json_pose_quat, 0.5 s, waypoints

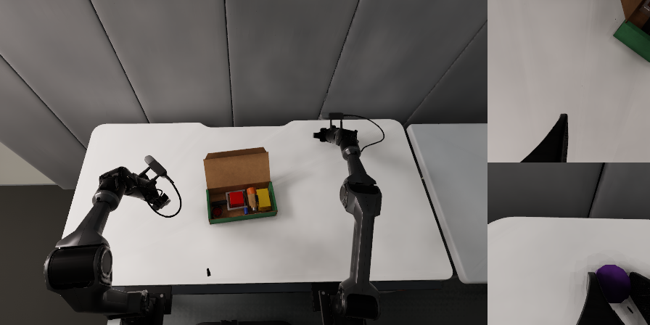R 654 -348 24, 65 2 -76, 2 -100 0, 34. L 325 271 151, 24 -23 -94, -69 -73 0, 76. Camera -46 5 1025, 49 -1 -87, 0 -100 1
{"right": {"position": [0.654, -0.348, 0.024], "rotation": [0.006, -0.939, -0.009, -0.344], "gripper": 0.034}, "left": {"position": [0.325, 0.271, 0.151], "rotation": [0.064, 0.915, -0.365, 0.158], "gripper": 0.076}}

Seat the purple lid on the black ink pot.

{"right": {"position": [0.627, -0.326, 0.074], "rotation": [0.010, -0.940, -0.089, -0.329], "gripper": 0.023}, "left": {"position": [0.325, 0.271, 0.150], "rotation": [0.064, 0.915, -0.365, 0.157]}}
